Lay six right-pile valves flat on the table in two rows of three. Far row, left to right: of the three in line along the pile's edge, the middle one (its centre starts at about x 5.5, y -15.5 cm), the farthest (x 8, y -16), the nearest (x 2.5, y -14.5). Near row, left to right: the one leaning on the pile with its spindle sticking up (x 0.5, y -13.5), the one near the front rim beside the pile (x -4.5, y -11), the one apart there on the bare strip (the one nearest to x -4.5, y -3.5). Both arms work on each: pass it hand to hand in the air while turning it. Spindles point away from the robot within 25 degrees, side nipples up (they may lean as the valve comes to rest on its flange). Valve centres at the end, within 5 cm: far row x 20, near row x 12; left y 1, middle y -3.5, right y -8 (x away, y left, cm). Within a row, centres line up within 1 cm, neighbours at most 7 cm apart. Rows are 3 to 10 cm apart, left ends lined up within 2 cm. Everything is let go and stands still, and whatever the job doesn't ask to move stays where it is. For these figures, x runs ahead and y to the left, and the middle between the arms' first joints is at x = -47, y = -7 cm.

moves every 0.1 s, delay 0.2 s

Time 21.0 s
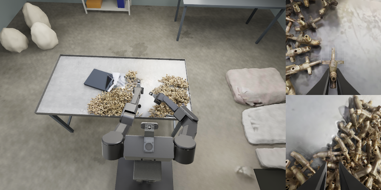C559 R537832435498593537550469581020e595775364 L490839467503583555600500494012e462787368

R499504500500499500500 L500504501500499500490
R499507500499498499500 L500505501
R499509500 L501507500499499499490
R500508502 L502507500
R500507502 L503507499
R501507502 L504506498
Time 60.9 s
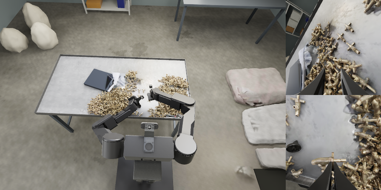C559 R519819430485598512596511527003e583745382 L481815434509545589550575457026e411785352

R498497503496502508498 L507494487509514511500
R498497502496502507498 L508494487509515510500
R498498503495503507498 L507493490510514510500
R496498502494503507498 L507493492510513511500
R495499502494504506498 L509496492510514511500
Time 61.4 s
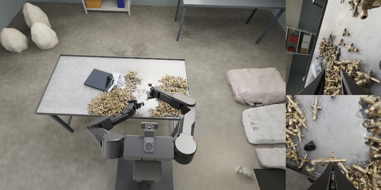C559 R514815432472596507593525525003e584746382 L484813429523532592523590463026e405780351

R493499501493503506498 L509497492510514511500
R489499500492502505498 L507499492509513511500
R487499500492503504498 L507500493509513511500e495495499
R487500500492503502498e485507502 L507500495510513511500e496496500
R489500500492503501498 L505501496509512511500
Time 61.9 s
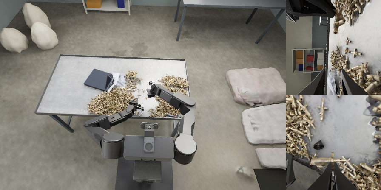C559 R511813433465593497592535518003e581747382 L489811425542521588497598479026e402776352

R489502501492504500498 L503503496509512512500
R491503500491504499498 L503500498510513512500
R492500501492504499498 L502502499510513512500
R493498502492504498498 L502502500510512511500
R494497503493503498498 L502503503507508509500
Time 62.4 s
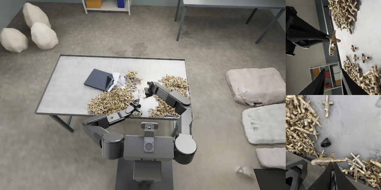C559 R507814432465593486593537509003e574747384 L492811424558515580476597499026e401773354

R494494506494503497498 L503504505505506507500
R496494505495503497498e482484505 L506502506503504503500
R497495505497503497498e485484504 L507502506
R502496506499501496498 L510502504
R500496505 L515500504
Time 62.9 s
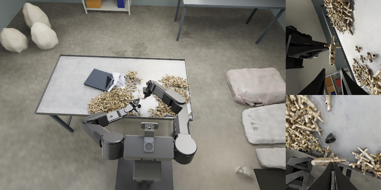C559 R504813431466591475594535500003e567745386 L491813426563515577467594508026e401770356

R499497504 L515499504
R498496503 L512499504
R499496502e495490502 L509499501
R499496502e495490502 L509499500
R502496504 L509498499
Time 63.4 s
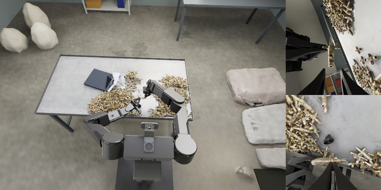C559 R504813432467591474594534498003e564743386 L493813428563515576467594509026e403771357

R498498501 L509498499
L509498499
L509498499
L507498499
L503498499
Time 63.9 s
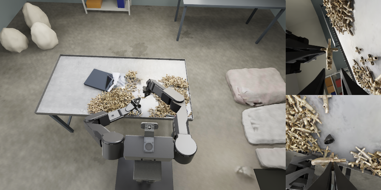C559 R504812433468591475594533499003e564741386 L495813428563515576467594509026e403771358

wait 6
L501499501
L503499501
L506499503
L509499504
L509499505
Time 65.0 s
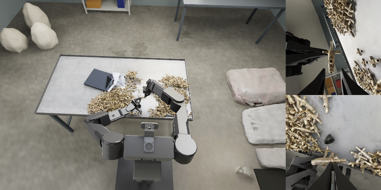C559 R504813433468591475594533499003e563741387 L496813428564514576468594509026e405772358

L505501507
L502503507
L503504506
L504503506
L503502505
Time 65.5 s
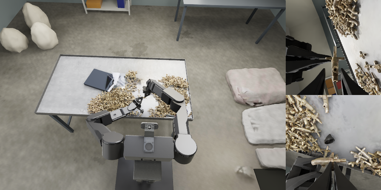C559 R504812433468591475594533499003e563741387 L499812430564514575468594510026e407772360

L501502504
L500502503
L500502502
L500501501499500500474
L500501501499500500474
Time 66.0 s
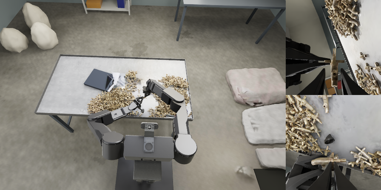C559 R504812433468591475594533499003e563741387 L500813431564514575468594510026e408773361

L500500501500499500487
L500500501500500500490
L501500500500500500490
L500500501500500500490
L501500500500500500514
L500500500500499500508
L500500500500500500505
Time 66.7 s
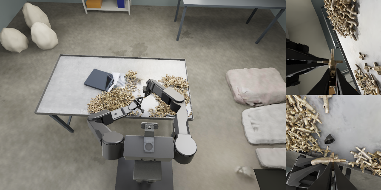C559 R505812433468591475594533499003e563741387 L500813431564515575467594509015e408773361

L500500500
L499500502
L499499503
L499499503
L499500503
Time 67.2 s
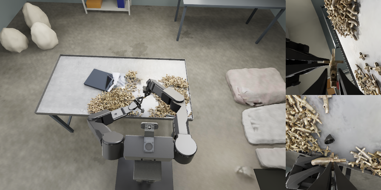C559 R505812433468591475594533499003e563741387 L500813432564515575467594509018e409772361

L499500502
L498500502
hold
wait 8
L499501500500500500482
L500501500500500500482
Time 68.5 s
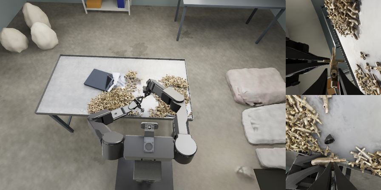C559 R505812433468591475594533499003e563741387 L500813433564515575467594509018e409772362

L500499499500500500489
L501499499500500500489
L500499500500500499489
hold
R500500500499501500514
R500500500499501500510
R500500500500500500507
L500502499
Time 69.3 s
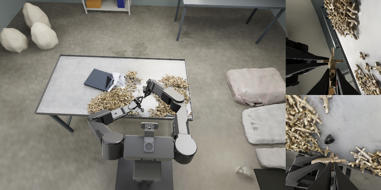C559 R505812433468591475594533499013e563741387 L500812433564515575468594509012e409772362

R501494501
R503489502 L500502499
R508482505 L501501500
R512475507502499500500 L501501501
R520477503505496500500 L502501505497497497490
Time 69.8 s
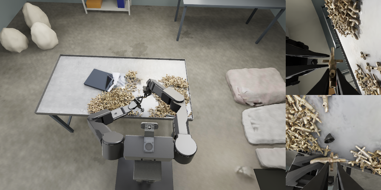C559 R504810432468591474594533499013e567739386 L500812433564515575468594509012e409772362

R527484498507494499500 L502501510495495494490
R530492490508492498506e538485497 L506499514494493491490
R527495486509489498506e537485495 L506501515491490489490
R527493483509487497500 L507503513490490488490
R527495483509488498500 L507504512490490488490
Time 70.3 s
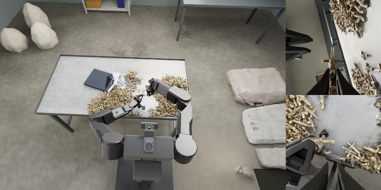C559 R514805429472594479594531512017e577735385 L501811439557515581480598496012e412774362

R528497482508488498500 L505506514489490488490
R528497483509488498500 L506506514490490488490
R527499483509488499500 L505508514490489488490
R526501482508488499500 L506512513489489488490
R526505482506488498500 L505514514489490488490
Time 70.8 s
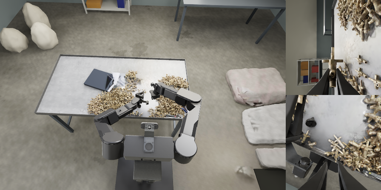C559 R525805421478597489590525536017e592732381 L503812446545520587505597476012e420780363

R525506483506487499500 L505514514490490488490
R524507484506487499500 L503514515490489488490
R525508483505488499500 L504515513489489488490
R522509484504488499500 L504514513489489488490
R520510484503488499500 L504514512489489488490
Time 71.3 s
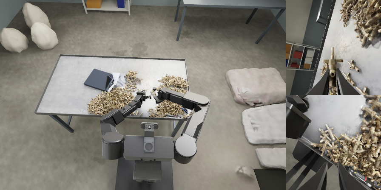C559 R535810412481598496577517561017e603731376 L505817455533530590534585459012e430785364

R518511484503488499500 L503515511489489488490
R517512485502488500500 L504515510489489488490
R515512485500487500500 L503515510489489488490
R515514487500488499500 L504515509489489488490
R513515488499488499500e508509494 L503514509489489488490
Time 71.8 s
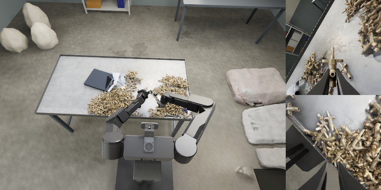C559 R540813407482598497561514578017e608731373 L506821460524540588557568454012e440788365

R513516488498488499500e507511494 L503512509489489488490
R511517490497490500500 L502512508489489488490
R510514494498490500500 L503510508490489488490
R510514497498490499500 L503507509491489488490
R508518494497489499500 L503505509490489488490
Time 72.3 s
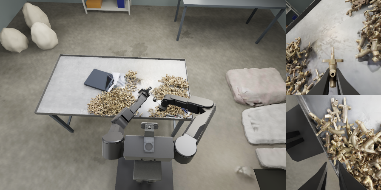C559 R541818401483598491539516591017e609734372 L507829463517554582579542456012e449789365

R505519494497489499500 L502505508490489488490
R500518493497489499500 L502504508491489488490
R499516495498492499500 L503505506490490488490
R500516495498495499500 L504504505490490488490
R501515495 L504503505491491490490
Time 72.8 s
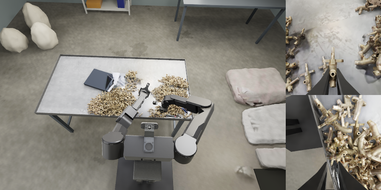C559 R543824399485598484521519596017e606735373 L508833466515566574593515467012e457788367

R500514494 L505504504493493492490
R501510495 L504502503496496496490
R500508495 L504504501498498498490
R500508496 L504504501
R500508496e501509498 L505502501
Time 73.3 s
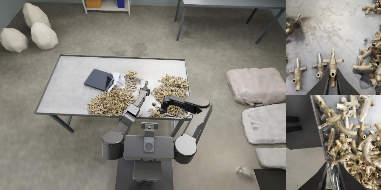C559 R543827398486598483519520596017e605738374 L508836467515572568597501477012e462786369

R500508496e501509498 L506501502
R499506497 L507501503
R500503500 L506500502
L504498501e501494505
R500502500 L503497502e499495504
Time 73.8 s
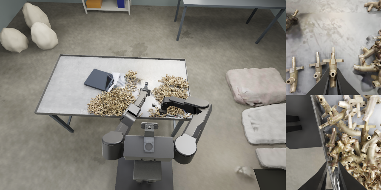C559 R543830397486597482519520596017e605739374 L509839466516573567598499478012e463785370

R500502499 L500495504502501503490
R500502499 L498495504
L497497503
L499498502
hold
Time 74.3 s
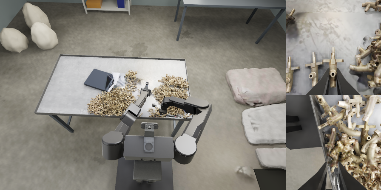C559 R543830397486597482519520596017e605740374 L510838467516572567597500478012e464784370

hold
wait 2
L502502500
L503504500
L504506500
L508507499
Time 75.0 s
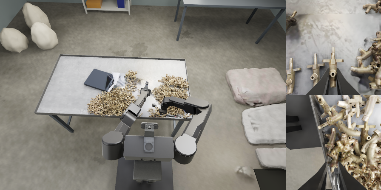C559 R543830397486597482519520596017e605740374 L509838467515572568598501478012e464784371

L511506499
L510506498
L507506498
L505505498
L506504498
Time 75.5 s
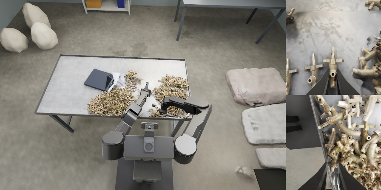C559 R543830397486597482519520596017e605740374 L510841468514572568598502478012e466782372

L507501498
L508499499e501496503
L508499499e500497502
L503498500
hold
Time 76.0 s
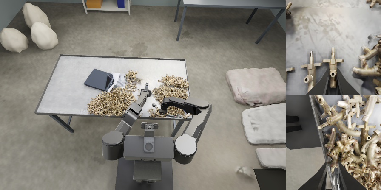C559 R543830397486597482519520596017e605740374 L511842467515572568598500478012e467781373

L503501499
L502502498
L502501498
L502501499
hold
